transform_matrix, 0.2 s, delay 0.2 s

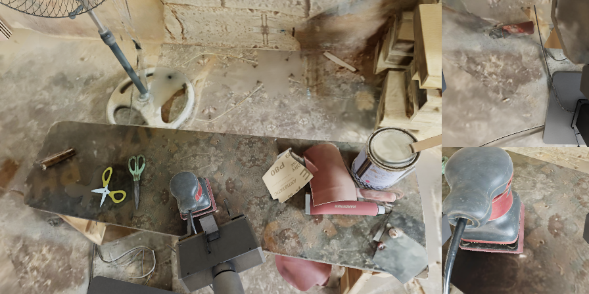R 444 -298 131, 73 44 -52, 50 -86 -3, 80. L 454 432 155, -1 1 -100, 4 -100 -1, 80. Camera 315 -461 727, 43 24 -87, 18 -97 -18
right matrix: 0.458 0.502 0.734 0.444 0.238 -0.865 0.443 -0.298 0.857 -0.028 -0.515 0.131; gripper: 0.080
left matrix: 0.999 0.037 -0.006 0.454 0.037 -0.999 0.011 0.432 -0.006 -0.011 -1.000 0.155; gripper: 0.080

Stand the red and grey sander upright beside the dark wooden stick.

right matrix: 0.375 0.645 0.666 0.454 0.324 -0.764 0.557 -0.263 0.869 0.007 -0.495 0.157
left matrix: 0.999 0.035 -0.007 0.454 0.035 -0.999 0.009 0.431 -0.006 -0.009 -1.000 0.155
